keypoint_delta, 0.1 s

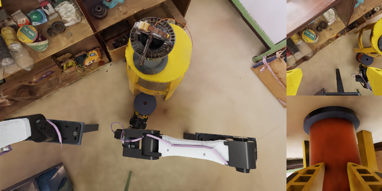R -13 938 54, 23 65 73, -92 -9 37, 33. L -346 257 247, 4 90 43, 100 -1 -7, 94. Camera 1041, 0 98 18, 100 0 0

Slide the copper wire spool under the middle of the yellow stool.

R520495519515477509524486507 L500500500
